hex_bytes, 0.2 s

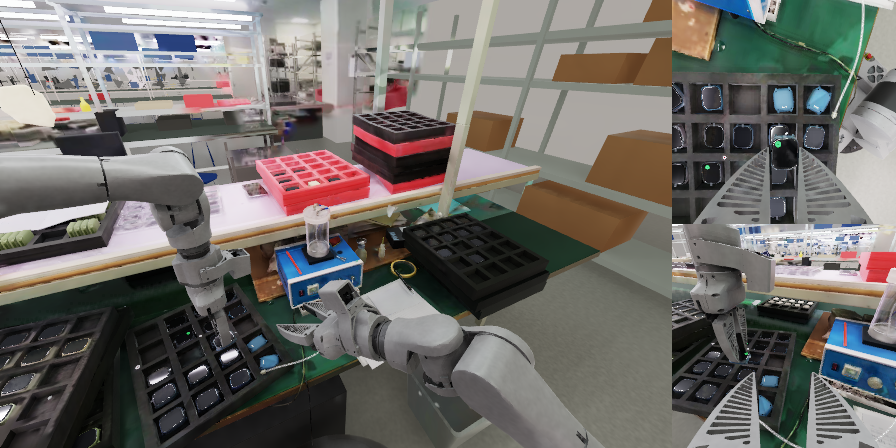R -88 487 416, -69 46 56, 63 0 77, 69. L -267 550 419, 1 100 -3, 65 -3 -76, 34. Base. Camera 671, 0 51 86, 100 0 0

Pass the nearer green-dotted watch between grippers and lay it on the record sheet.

8008008008008008006B6A2894271181E7FF7C4BD7800800800
